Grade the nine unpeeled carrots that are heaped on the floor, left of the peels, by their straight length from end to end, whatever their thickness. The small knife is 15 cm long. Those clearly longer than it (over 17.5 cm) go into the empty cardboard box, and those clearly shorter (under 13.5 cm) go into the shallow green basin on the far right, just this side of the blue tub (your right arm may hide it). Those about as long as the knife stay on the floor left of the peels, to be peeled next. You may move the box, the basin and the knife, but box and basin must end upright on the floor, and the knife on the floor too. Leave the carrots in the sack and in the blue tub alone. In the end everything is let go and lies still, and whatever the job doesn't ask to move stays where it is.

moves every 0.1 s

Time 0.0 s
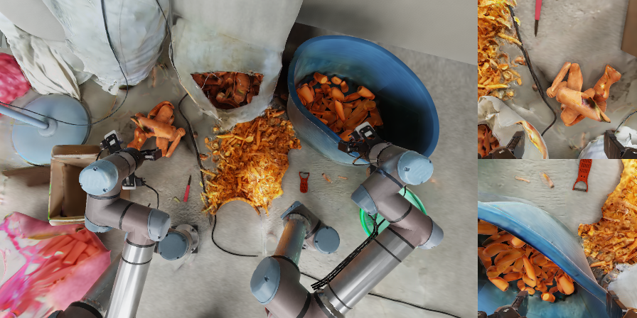C577 R612703312500586550400502497088 L419706306499588548400499499088

L495510511499492499500
L489519523499484499500
L482534539498473498500
L476545552497464498500
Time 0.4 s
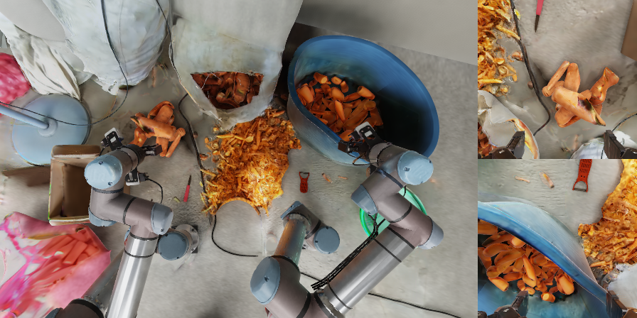C577 R612703312500586550400502497088 L417710311494588547401500488088

L471553561497457498500
L469558566497453497500
L467561569497451497500
L466562570497450497500
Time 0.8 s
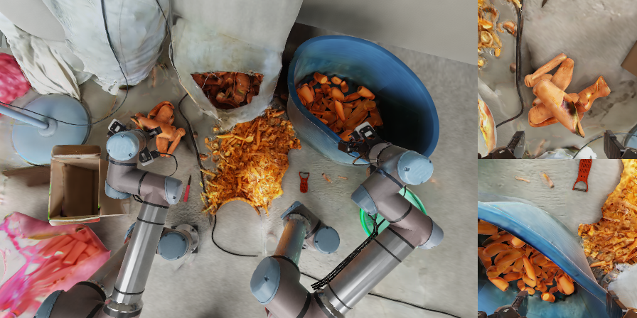C577 R612703312500586550400502497088 L410724326480590539412501452088

L466561571497450497500
L466562571497449497500
L468560569497451497500
L469558566497453498500
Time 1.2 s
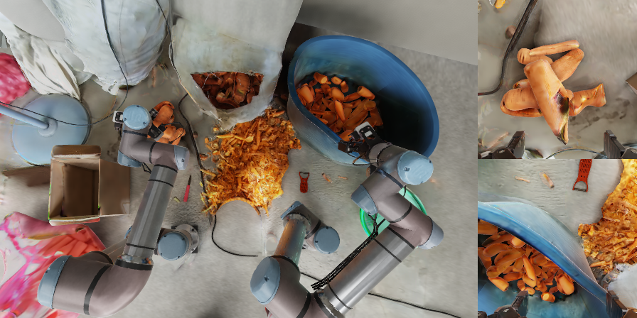C577 R612703312500586550400502497088 L402738343469592525440501420088

L474549556497460498500
L478542547497467498500
L485529532498477499500
L490518520499486499500
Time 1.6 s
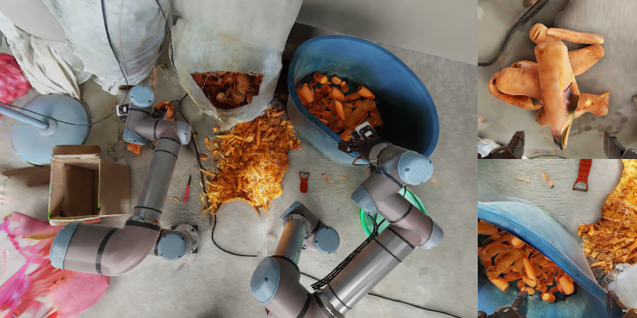C577 R612703312500586550400502497088 L397749355465593513465500406088

L494510511500492500500
L497504505500496500500
L498502503
hold
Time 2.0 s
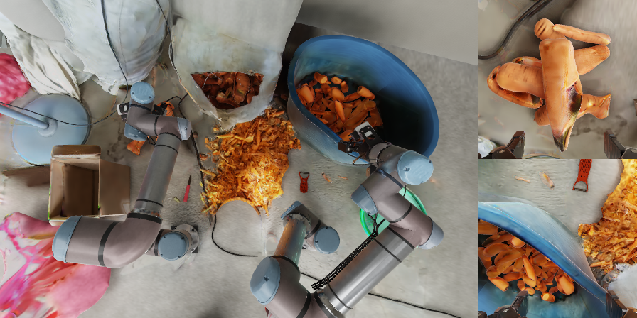C577 R612703312500586550400502497088 L396751356464593511470500405088

hold
hold
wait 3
L508515494505500499500
L516530489510499497500
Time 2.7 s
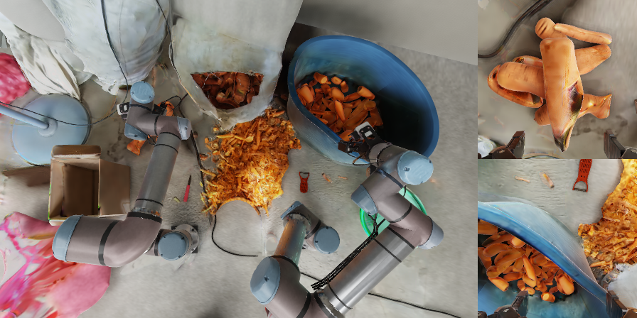C577 R612703312500586550400502497088 L396752357464593512470501405088

L525549482516499495500
L532562478521498494500
L529568481520498494500
L523569485518498495500
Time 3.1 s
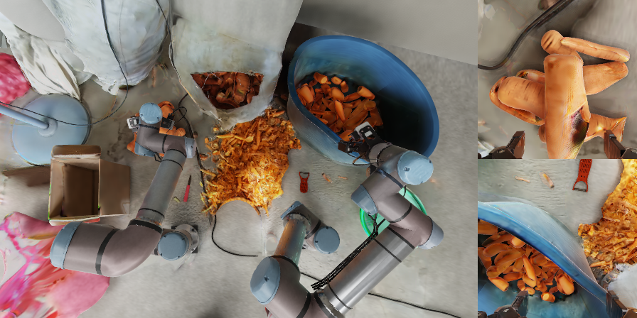C577 R612703312500586550400502497088 L402765353468591525472516405088

L512562493513499496500
L502556501508499497500
R483506500499502501500 L497545504504500498500
R466512500498505501500 L495535506
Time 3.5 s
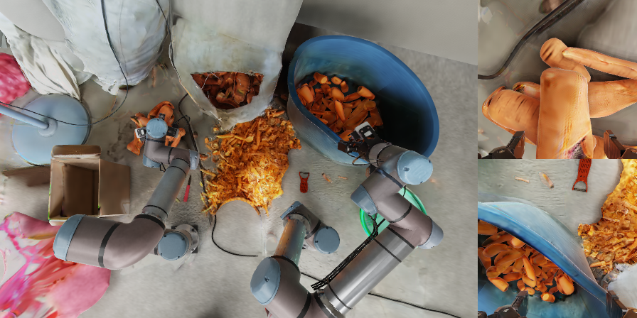C577 R611703312500587550400502497088 L404779352470590533473525407088

R441522501496508502500 L494527506
R421529501494511503500 L494523506
R405534501493513503495 L494520506
R397538501492514504495 L494519506
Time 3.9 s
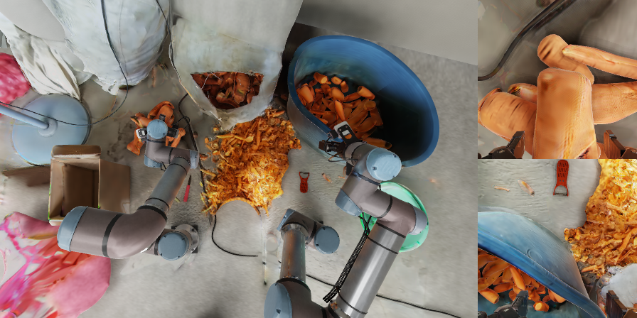C577 R594710313502589546400500506088 L402784354470590533473525407088

R391540501492515504493 L494519505
R388541500492515504490 L495519505
R387542501492515504500 L495518505
R386542501492515503500 L495518505
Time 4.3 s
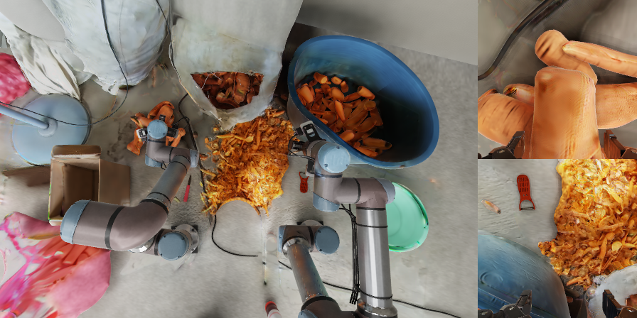C577 R568719313504592539402497518080 L401789355470590533473525407088

R386541503492516503500 L496514504
R386541505492516503500 L498509503
R387542509492516503500 L499505502500500500460
R387543512492516504500 L500501501501500500460
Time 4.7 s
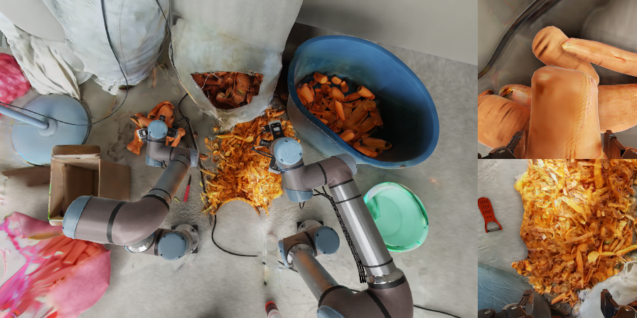C577 R541729315506595531405496531078 L400791356470590533473525407088

R388544516492515504500 L501499500501500500460
R388544520492515504500 L501498499
R389545524492515504494 L501479498500500500460
R390545528492516504494 L500459497500500500460
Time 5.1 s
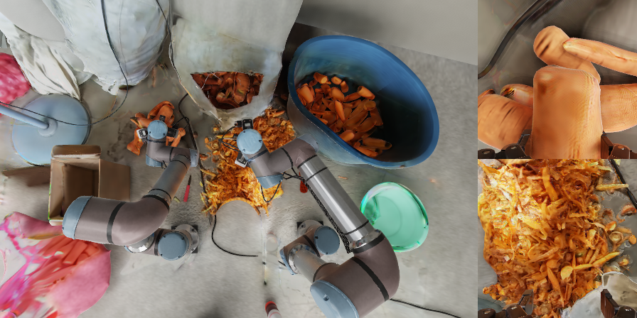C577 R515739320506597524410495543078 L400790356470590533473525407073

R391546531492516504492 L496434493497505500460
R392546534492516504490 L493413490495510500460
R393546536492516504495 L487400481490519499490
R394546538492515504500 L481391474486526498490
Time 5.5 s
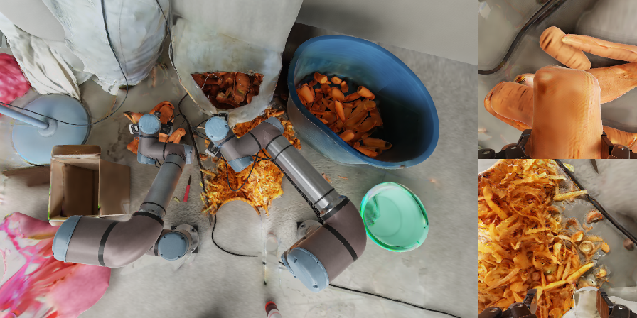C577 R489750328506598517417495555069 L398772354473591531466521408073

R394546539491515504500 L477387468483531498490
R395547539491515504500 L475384464481534498490
R395547539491515504500 L472384459480536498490
R395547539491515504500 L470384456479538497490
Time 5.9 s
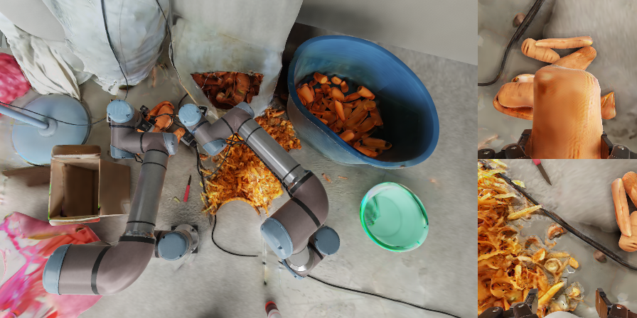C577 R463760338504599509425497566068 L392745346481596522442508419073

R399546538492515504494 L463393446478540497490
R403544536492515503494 L456402437477542497490
R418538530493512503494 L446423424477542497490
R432532524494510502490 L439441415477542497490
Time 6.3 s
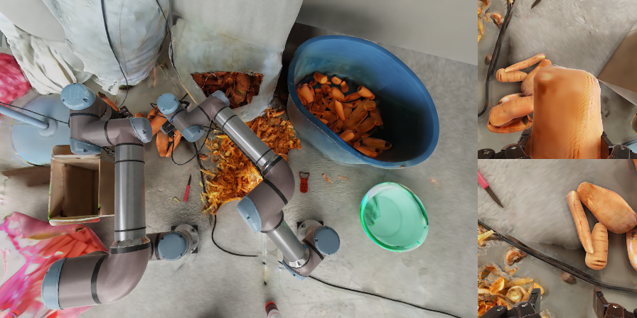C577 R440770348501600503433499574062 L382722332489599508418495443073

R454523515496507502500 L433463407478541497490
R472515509498504501500 L429479403478540497490
R485510504 L427490401479538497490
R493506502 L426497400479538497490
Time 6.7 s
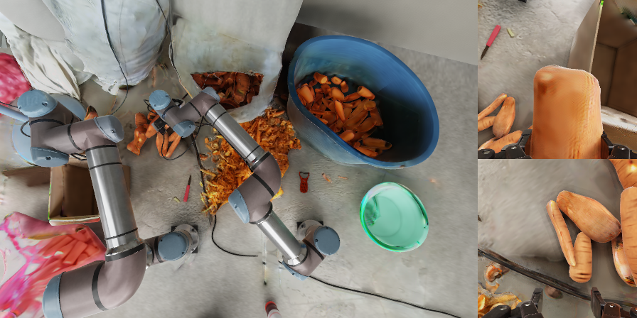C577 R432774351500600500437500577058 L364716310491599493404489474073

R496504501 L425500399479537497490
R498503500 L425502399479537497490
R499502500 L425502400479536497490
L426503401479536497490
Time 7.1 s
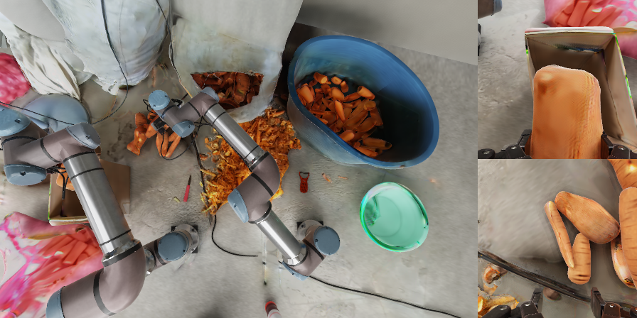C577 R431775351500600500437500577058 L346716286488597478401489507073

L436504413482531498490
L446503426485527498490
L463502449490519499490
L477501468494512499490
